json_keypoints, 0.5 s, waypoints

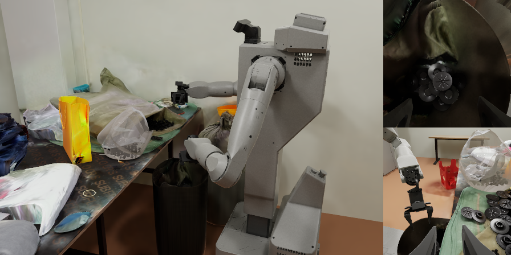R 560 -135 166, -24 96 -13, 97 24 0, 27. L 394 72 -105, 32 -47 -82, -82 -58 2, 70. Camera -291 1673 741, 36 -87 -34, -92 -39 0
{"right": {"points": [589.4, -250.6, 181.9, 537.5, -141.0, 166.4, 583.2, -129.4, 166.5]}, "left": {"points": [355.3, 129.0, -6.8, 357.0, 46.1, -104.5, 430.1, 97.9, -106.1]}}

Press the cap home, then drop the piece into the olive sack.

{"done": true}
